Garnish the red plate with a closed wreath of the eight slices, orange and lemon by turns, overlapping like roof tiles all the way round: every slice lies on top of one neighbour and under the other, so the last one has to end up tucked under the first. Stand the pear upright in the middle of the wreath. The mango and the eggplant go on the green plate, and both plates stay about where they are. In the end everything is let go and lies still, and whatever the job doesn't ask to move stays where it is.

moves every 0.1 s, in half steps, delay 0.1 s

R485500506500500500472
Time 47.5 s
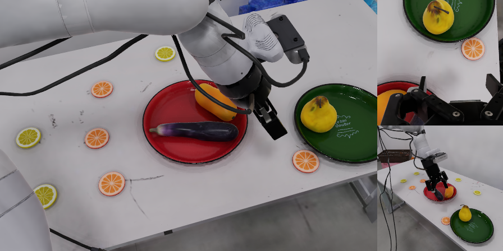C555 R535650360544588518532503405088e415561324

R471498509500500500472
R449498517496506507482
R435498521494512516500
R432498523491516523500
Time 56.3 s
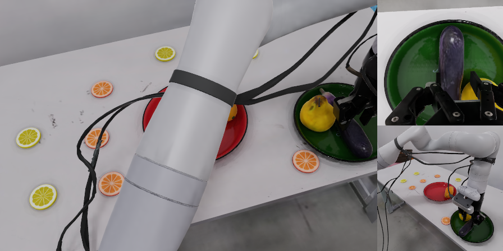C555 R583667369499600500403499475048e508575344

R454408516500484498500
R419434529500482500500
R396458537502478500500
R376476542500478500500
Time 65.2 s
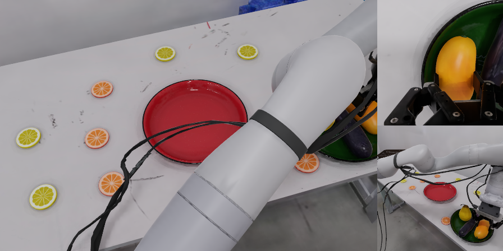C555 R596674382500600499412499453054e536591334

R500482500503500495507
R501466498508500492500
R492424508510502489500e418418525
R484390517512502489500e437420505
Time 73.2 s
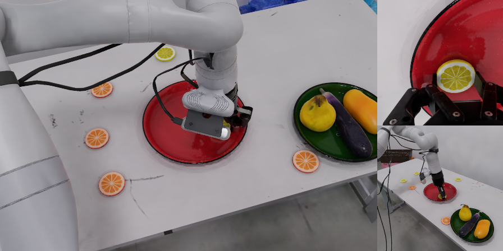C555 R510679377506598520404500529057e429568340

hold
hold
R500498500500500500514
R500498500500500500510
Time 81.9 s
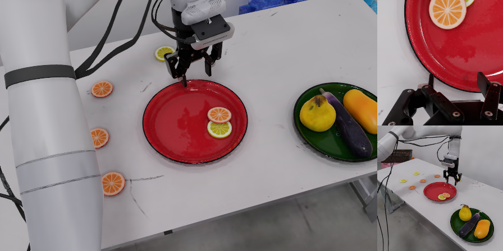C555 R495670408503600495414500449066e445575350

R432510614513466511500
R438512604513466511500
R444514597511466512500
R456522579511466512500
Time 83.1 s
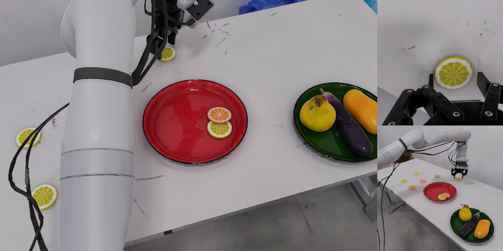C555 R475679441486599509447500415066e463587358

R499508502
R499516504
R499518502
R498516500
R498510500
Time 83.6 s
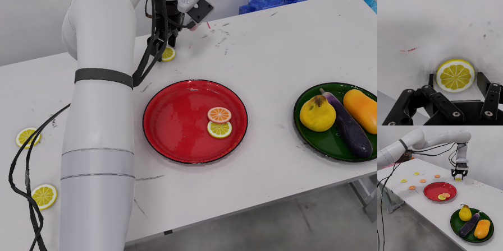C555 R475681442485599509447500415066e463588359

R498504500
hold
hold
hold
R500500500500500500482
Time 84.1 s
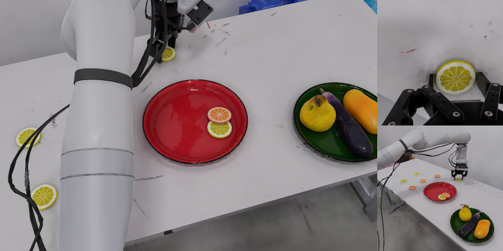C555 R474682442485599509447500415066e462588359

R500500500500500500482
R500500500500500500488
R500502498500500500491
R500502498500500500491
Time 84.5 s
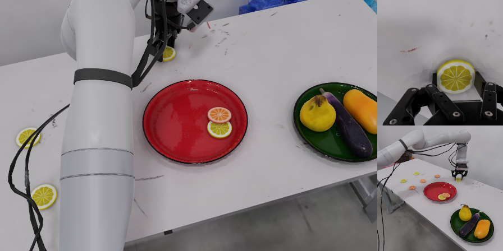C555 R474682442485598509447500415057e462588359

R500502498500500500492
R500484498
R501464498
R518450475500500498490
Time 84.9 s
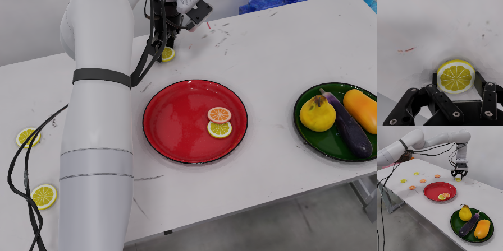C555 R474681441485599509448500415057e462587358

R537444451499500494490
R547458432499500494490
R534476446
R542482430499502496490
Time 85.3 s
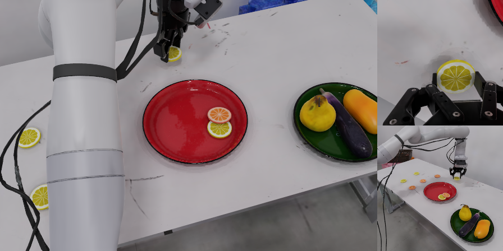C555 R480673431487599507449499414057e457579354

R532484447
R543482431499502494490
R533490450
R546486429499500494490
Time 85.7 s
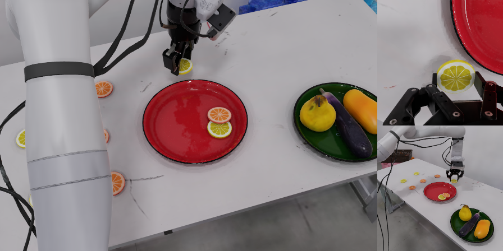C555 R488671418490599505448499414057e451572349

R555488408499498494490
R566486395498502492490
R550496421498500492490
R538506439498500492490
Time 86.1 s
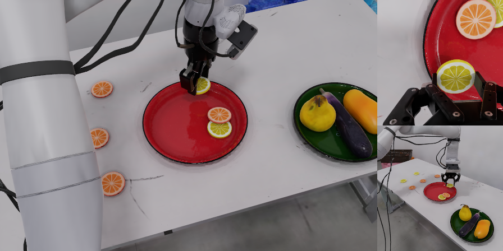C555 R500670397494600502449499414057e446566345

R521524468
R509536487499500496490
R502536500
R500528498
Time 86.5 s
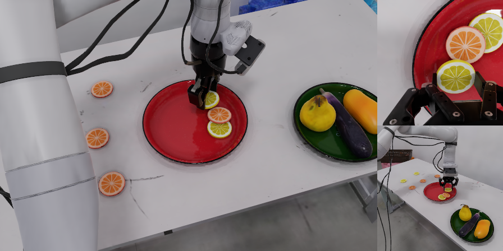C555 R503676393497600501450500414057e444566344

R502512500
hold
hold
hold
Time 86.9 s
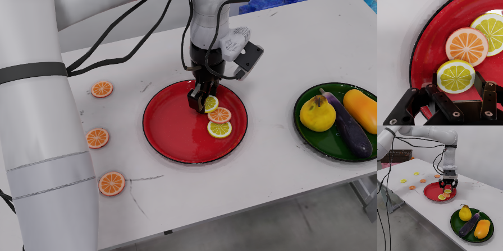C555 R503679393497600501450499414057e444567345

R502498501502500500514
R500496500502500500510
R500478500500500500506
R499462502
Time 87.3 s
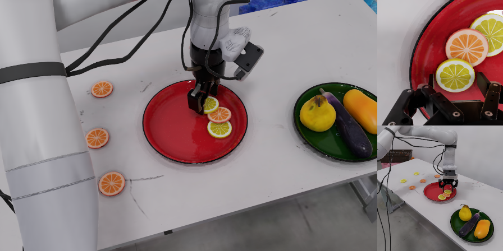C555 R502678393497600501450500413067e443567344

R475456508502488500500
R452456512501476498500
R407472524500464498500
R380488530500456498500
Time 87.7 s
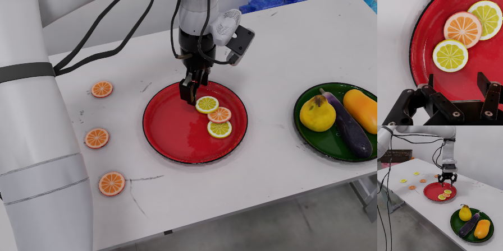C555 R495670395497600501461500408067e439565341

R364502532500454498500
R364506534500454498500
R364506532500454498500
R364506532501454498500
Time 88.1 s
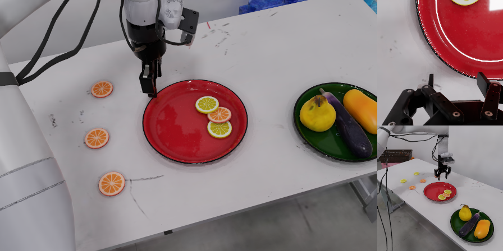C555 R468670402498600500493500400067e426568337

R370508531501454498500
R375512529500456498500
R403520523500456498500
R423530515500454498500
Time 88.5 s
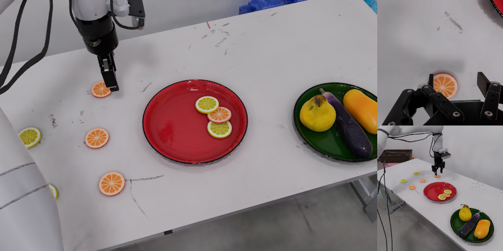C555 R442672408500600500526500403067e416572335

R461534508500466500500
R484534504500476500500
R500520500500490500500
R500508498
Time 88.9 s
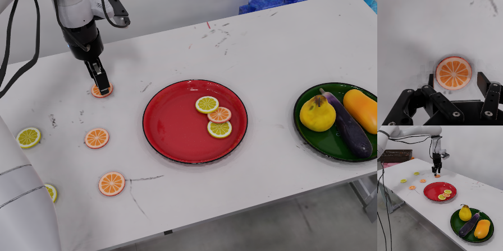C555 R434678410500600500547500412067e413575335

hold
hold
hold
R500508502
R501516504
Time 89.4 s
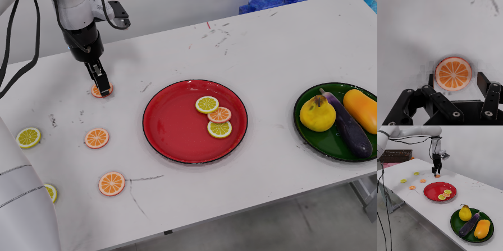C555 R434679410500600500547500412067e413576335

R500518502
R500518500
R500510500
R500504498
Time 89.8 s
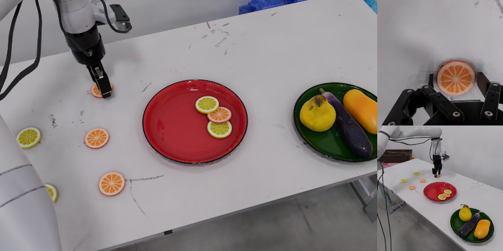C555 R435682410500600500547500412067e413577335

hold
hold
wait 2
R500500500500500500482
R500500500500500500482
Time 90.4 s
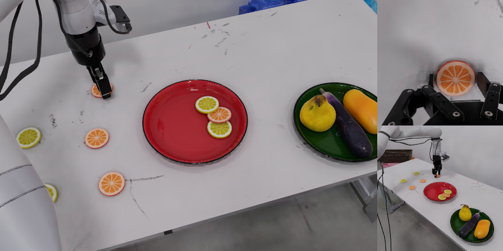C555 R435682410500600500547500412064e412577335

R500500500500500500488
R500502500500500500492
R500500500500500500492
R500500500500500500492
R500486500
R502470500
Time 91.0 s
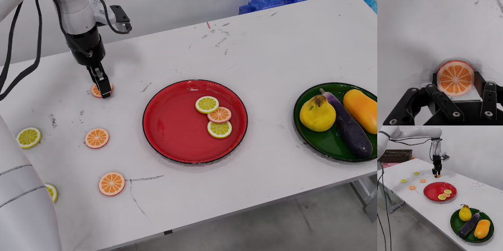C555 R434682410500600500548500412057e413576335

R526454496501504498490
R549448492503506495490
R586458480505510495490
R609472473504512493490
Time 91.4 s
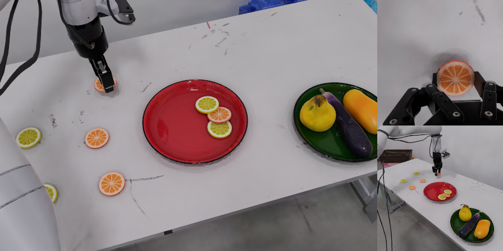C555 R441674408502600501546500411057e414573334

R624480469502514493490
R626484468502512493490
R627488466504514493490
R624488467504514493490
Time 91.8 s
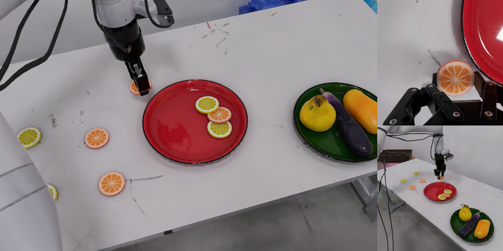C555 R466671401507600502538500408057e418568333

R610492470502514493490
R599496475503512495490
R574508481503512495490
R556516486502512493490e503512512
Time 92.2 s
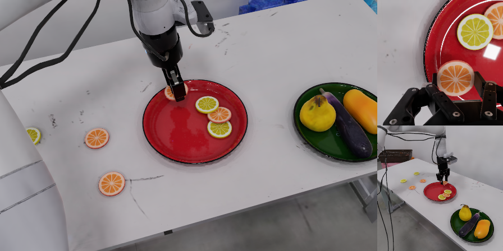C555 R487670396512599504530500405057e423565334

R527532491501508496490
R509544496
R500536498
R500524498
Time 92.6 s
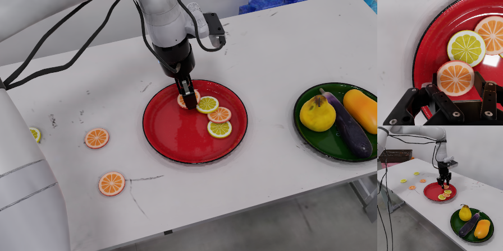C555 R492677394515599504525500403057e423567336

R500512500
R500504500
hold
hold
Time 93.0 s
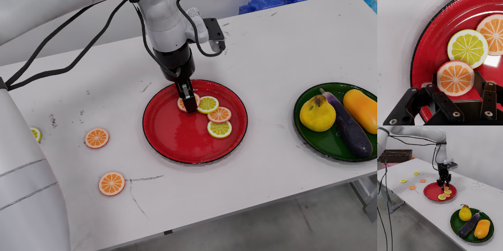C555 R492679394515599504525500403057e423568336

R500500500500500498514
R500500500500500498510
R500482500500500500506
R500464500
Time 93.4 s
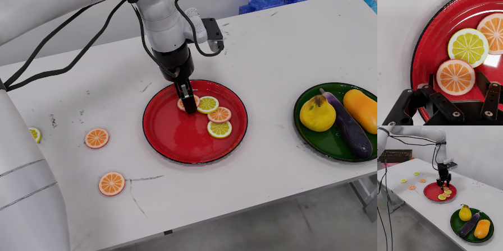C555 R492678394515599504525500403066e422568336

R476454496500492500500
R448454490500484500500
R406470480500474502500
R378486473499466504500
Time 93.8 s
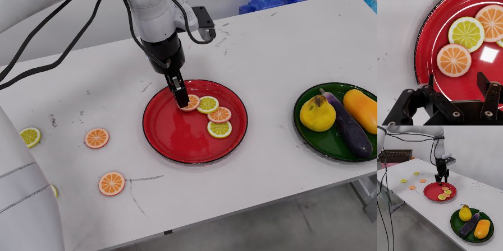C555 R485670392514599505533500406066e418566331

R363498471497464505500
R363500471499464504500
R365502470499462502500
R365502470499462502500
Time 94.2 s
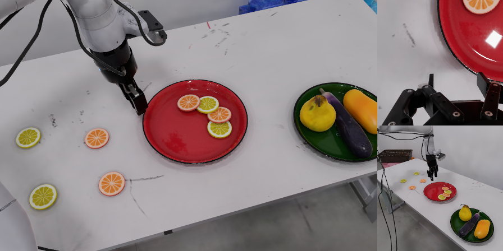C555 R457670386508600506557500418066e403567318

R364504468497462503500
R366504468497464503500
R365504470496464501500
R365504470496462501500
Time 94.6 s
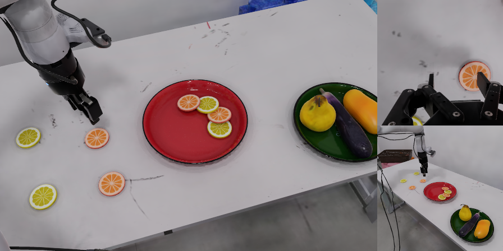C555 R428671380503600505577500436066e390572306

R373506470496462501500
R382508472496464501500
R404516479496464501500e468538473
R426526484496464501500e475534484
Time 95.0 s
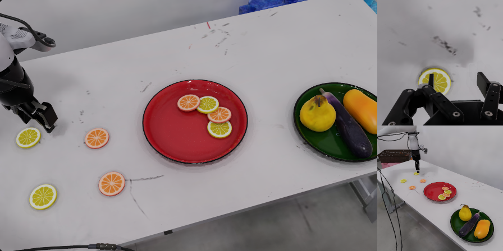C555 R403673374500600502592500460066e382578297

R462532489498474500500
R486534493498484500500
R500520498500494498500
R500508500
